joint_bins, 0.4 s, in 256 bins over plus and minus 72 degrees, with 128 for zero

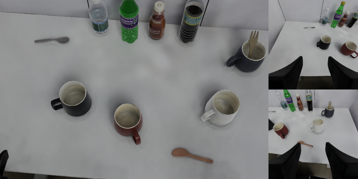R joints 2 7 -32 5 64 -3, 110 -275 268, 81 16 -56, 15 -99 -6, 54. L joints -4 10 -35 1 63 -7, 125 299 275, 81 -6 -59, -2 -100 8, 54. Camera 21 -24 948, 39 4 -92, 10 -100 0

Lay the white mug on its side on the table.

124 167 110 136 126 162 91 102 185 100 142 127 76 92
